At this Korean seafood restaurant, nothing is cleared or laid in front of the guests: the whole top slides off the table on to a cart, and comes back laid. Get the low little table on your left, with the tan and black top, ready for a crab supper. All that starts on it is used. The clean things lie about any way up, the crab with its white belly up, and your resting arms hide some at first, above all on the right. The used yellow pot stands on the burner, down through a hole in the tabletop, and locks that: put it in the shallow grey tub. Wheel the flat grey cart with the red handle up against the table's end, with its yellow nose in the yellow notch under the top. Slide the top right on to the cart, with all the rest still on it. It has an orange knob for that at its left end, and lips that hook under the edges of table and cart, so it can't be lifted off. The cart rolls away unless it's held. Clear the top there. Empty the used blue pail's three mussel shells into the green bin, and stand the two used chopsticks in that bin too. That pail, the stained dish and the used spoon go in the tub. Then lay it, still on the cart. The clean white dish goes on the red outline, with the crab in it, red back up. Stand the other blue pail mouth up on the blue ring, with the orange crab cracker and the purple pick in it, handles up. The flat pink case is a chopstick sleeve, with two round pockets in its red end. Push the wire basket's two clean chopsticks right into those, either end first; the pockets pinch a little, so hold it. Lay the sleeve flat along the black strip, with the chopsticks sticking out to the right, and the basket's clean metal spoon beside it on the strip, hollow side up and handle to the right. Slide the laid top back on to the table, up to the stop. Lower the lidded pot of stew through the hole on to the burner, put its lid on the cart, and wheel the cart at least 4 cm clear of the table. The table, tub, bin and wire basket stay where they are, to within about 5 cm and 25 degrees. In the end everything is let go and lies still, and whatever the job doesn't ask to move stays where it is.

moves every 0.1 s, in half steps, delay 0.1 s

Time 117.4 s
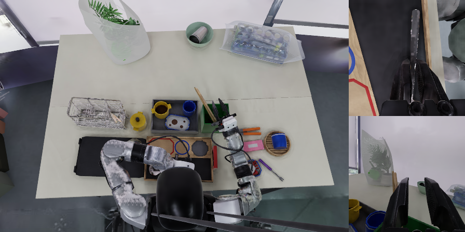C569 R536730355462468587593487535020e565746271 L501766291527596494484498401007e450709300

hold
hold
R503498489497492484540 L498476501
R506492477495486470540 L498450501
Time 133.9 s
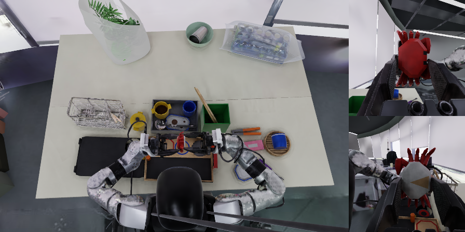C569 R504713309403475498498501600038e577726273 L502714308585447499498498400041e433735277

hold
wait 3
L498500501500500500460
L498500501500500500460
L500500500500500500463
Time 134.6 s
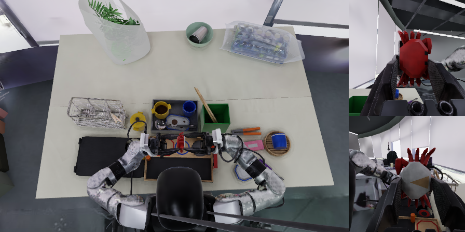C569 R504713309403475498498501600038e577726273 L502714308585447499498498400038e433735277

L500502500500500500463
L500502500500500500463
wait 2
R500500500500502500514
R500500500500500500514
R500500500500500500512
hold
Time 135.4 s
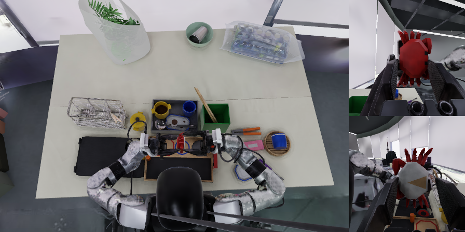C569 R504713309403475499499501600050e578726273 L502714308585447499497498400038e433735277

hold
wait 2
R523506499
R548512500
R570514502 L476500503500498515490
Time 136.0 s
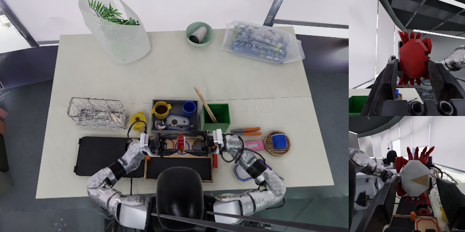C569 R508715308403476498498502600051e578725272 L502714308585447499498498400038e432733276

R578512504 L451502504499498532490
R553506503 L457496504499500525490
R531518505507502489490 L457492502499500523490
R518536503513500473490 L447494505499500532490
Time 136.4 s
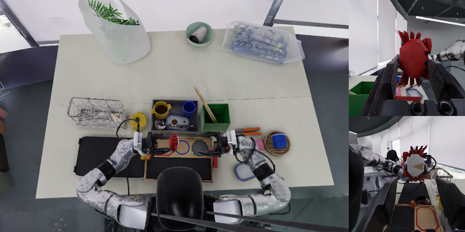C569 R517717309403476498498501600047e580723268 L495716309593463501499497400038e426724272

R516554506516502462494 L434494509500498542490
R516558506517500459500 L432492510497500540490
R520562503515500458500 L429494513497498540490
R522562504512500457500 L427496513498496542490
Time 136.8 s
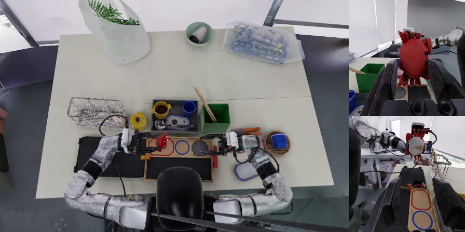C569 R520727310400500497497491600041e581721268 L483716310600490501500496400038e423713268

R528562502512500457500 L427504513500496542490
R532560503512498457500 L425510514500494542490
R534554502511498459500 L429534515500494542490
R534550502509498462500 L433548514499494540490
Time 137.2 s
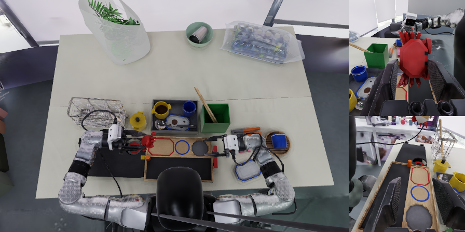C569 R525737310403526497493484599041e581718268 L471719311599516501502495400038e422706266

R529540500506498471500 L447546512501496531490
R529534500505498474500 L455554509500496527490
R530532502505498474500 L459564508501496525490
R534534500505498474500 L457572509503496524490
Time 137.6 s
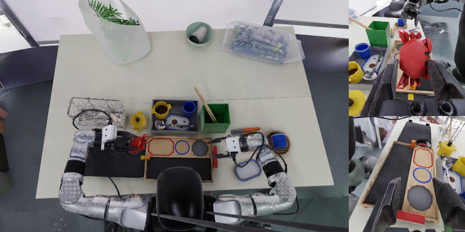C569 R530743310409542496488482598041e582716268 L464730312595532502504495400038e422707267

R525526501503498480500 L467552508503496516490
R535530500503498474500 L479524506503496510490
R548538498504496465500 L488504503
R562542496506496457500 L492498502
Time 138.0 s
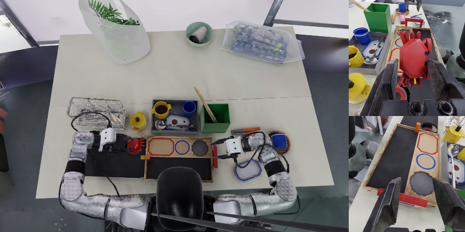C569 R536748310417556496483482597041e582714268 L461737312592538502504496400038e422710267

R566542497505496455500 L493496504
R569540494503496455500 L491496505
R571538493501494456500 L491496505
R577532492500494456500 L495496504
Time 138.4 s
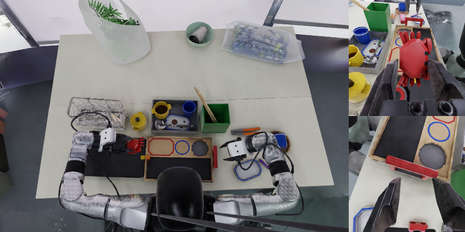C569 R547755309435576495474484595041e582711267 L460737313592539503505496400038e422710267

R581528491497496455500 L497496503
R580522489498498457500
R572518489497498463500
R560514491498498471500
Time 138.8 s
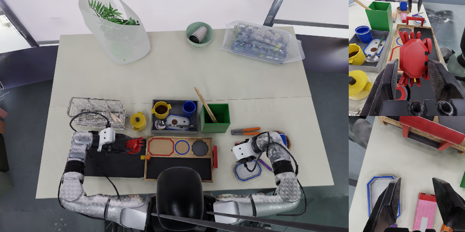C569 R559759307456589493468492594041e582709267 L459736313592539504506496400038e422709267

R539510492497500482500
R534506494497500484500e499482502
R532506495497500484500e499482502
R533508492497502484500
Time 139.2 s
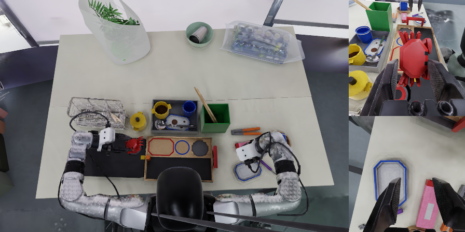C569 R565759307465593492465495593041e582707267 L459736313592539504506496400038e422709267

R530512489496502487500
R527506494498502488500
R525506495497502488500
R525504495497502488500
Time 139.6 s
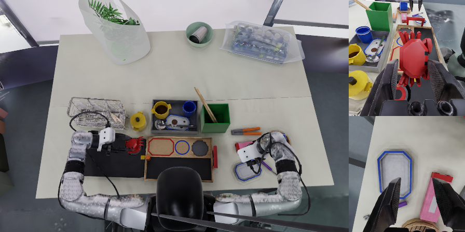C569 R568761305471595490464499593041e582705267 L459736313592539504506496400038e422709267

R525504495498502488500
R520504496500502492500
R514502498
R508502498
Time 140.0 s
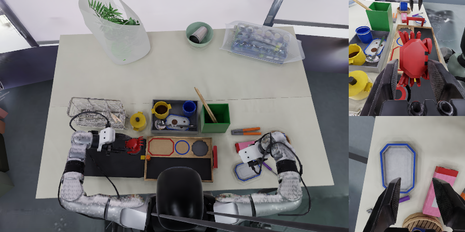C569 R570761305476596490463500593041e582705267 L459736313592539504506496400038e422709267

R508502498
R508502498
R508502498
R508502498
R506502498
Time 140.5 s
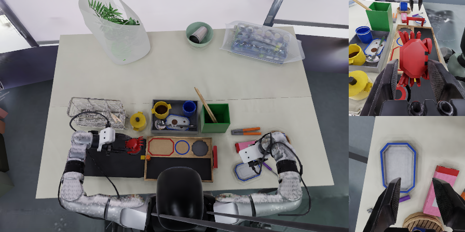C569 R571761305476597490464501593041e582705267 L459736313592539504506496400038e422709267

hold
hold
hold
hold
R498522499500500500479
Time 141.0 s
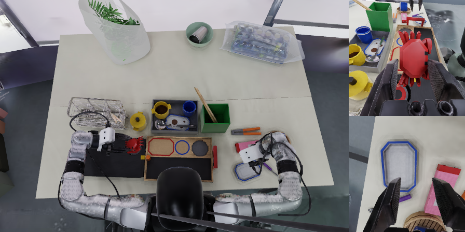C569 R571762305476597490465501594041e582706267 L459736313592539504506496400038e422709267

R497540497500500500479
R495546497498500501489
R496540499
R496532499
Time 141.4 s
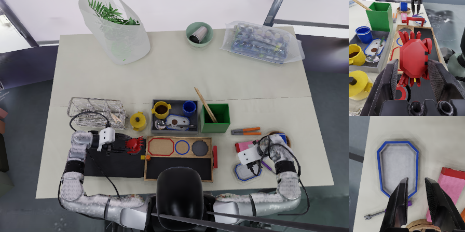C569 R571768304476597489465502594021e582708268 L459736313592539504506496400038e422709267

R498526499
R498522499
R496520499
R496518499
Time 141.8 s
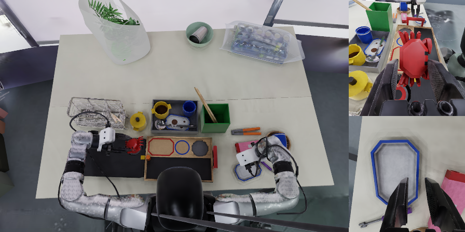C569 R571772304476597489465502594021e582711268 L459736313592539504506496400038e422709267

R496518499
R496518499
R496514499500500500480
R496508499500500500480
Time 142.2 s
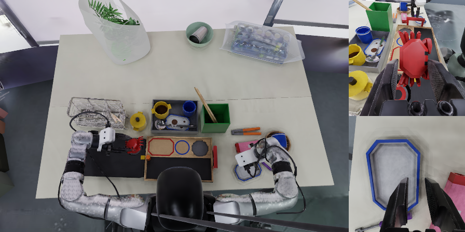C569 R570775304477597490465502594008e582712268 L459736313592539504506496400038e422709267

R496504499500500500493
R498502499
R496502499
R496502499
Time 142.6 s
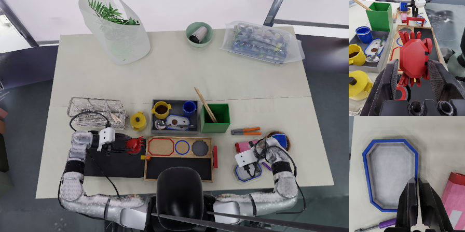C569 R571775304477597490466501594003e582712268 L459736313592539504506496400038e422709267

hold
hold
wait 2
R498476499
R496452499
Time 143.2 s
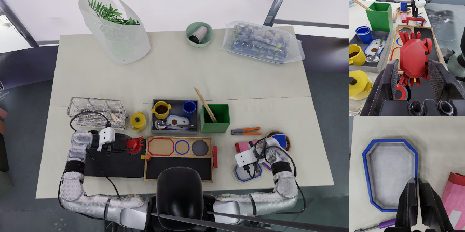C569 R570775304477597490465501594003e582710268 L459736313592539504506496400038e422709267

R473422508501502502498
R449406519503506503498
R424398525503510503498
R411400524501512504498
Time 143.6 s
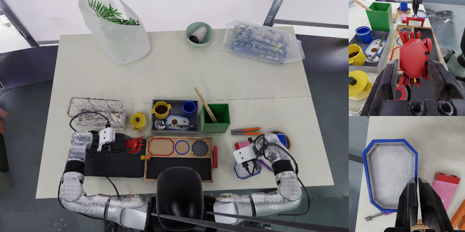C569 R564760306477597491468501595003e581705268 L459736313592539504506496400038e422709267

R413424522499512502498
R420446518499512502498
R427460515498512501498
R458470513499510498498
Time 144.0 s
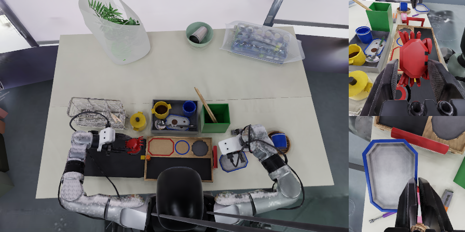C569 R548749310474596492473501596003e580705273 L459736313592539504506496400038e422709267

R456482515501510498498e486496536
R444490517499512498498e480496546
R426494518499512498498
R452502506496510499498
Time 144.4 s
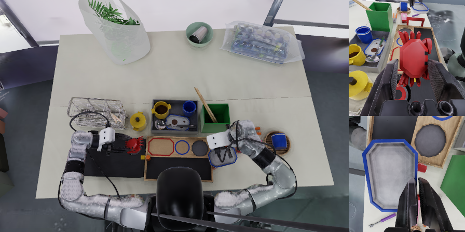C569 R537747313474596493477500597003e577706281 L459736313592539504506496400038e422709267

R454500514499510498498
R442496523501512498498
R424494527502512499498e449486561
R456496519503512497498e467476535
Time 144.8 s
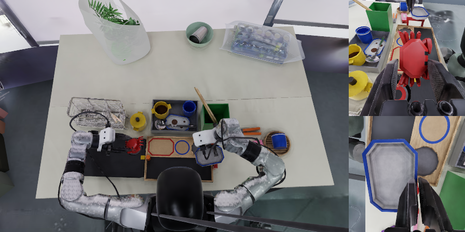C569 R525747316474597495481500598003e570707290 L459736313592539504506496400038e422709267

R456498513498512499498
R440500516498510501498
R421494523501512502498
R449492519502512499498
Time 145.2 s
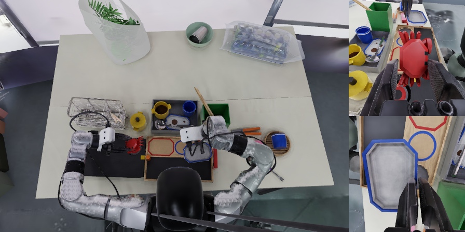C569 R515748318475597495487502599003e562706297 L459736313592539504506496400038e422709267

R450494521502512499498
R440496524502512499498
R423498527504510501498
R449494524504510501498
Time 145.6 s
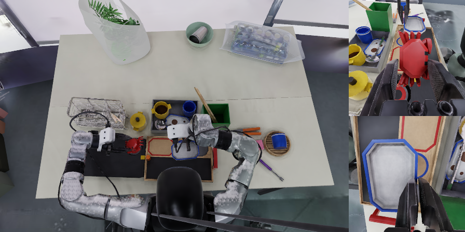C569 R504749320475597494492504600003e551707302 L459736313592539504506496400038e422709267

R452500527506510500498e452490512
R442508528506510500498e441494511
R425516522502510501498
R452508521502508501498
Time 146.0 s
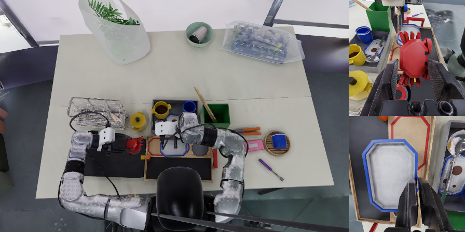C569 R493753323475597497497503600003e540708305 L459736313592539504506496400038e422709267

R461512522504508501498
R461516522504506501498
R456520519505504503498
R469516522506504500498
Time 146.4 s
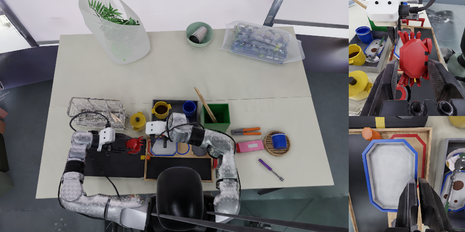C569 R486758325475597497502504600003e532710305 L459736313592539504506496400038e422709267

R482506516506502500498
R489506512
R494508508
R493510506
